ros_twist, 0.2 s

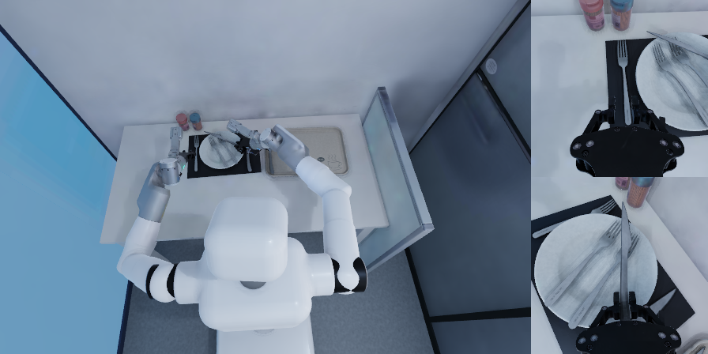R 633 82 75, 42 59 -69, 89 -43 16, 13. L 568 296 120, 74 0 -67, 0 -100 0, 21. Camera -121 -30 1165, 47 -1 -88, -3 -100 -1

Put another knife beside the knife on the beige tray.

right_twist: {linear: {x: -0.042, y: -0.104, z: 0.043}, angular: {x: 0.06, y: -0.01, z: -0.81}}
right_gripper: {position: 0.000}
left_twist: {linear: {x: 0.000, y: 0.000, z: 0.000}, angular: {x: 0.00, y: 0.00, z: 0.00}}
left_gripper: {position: 0.021}
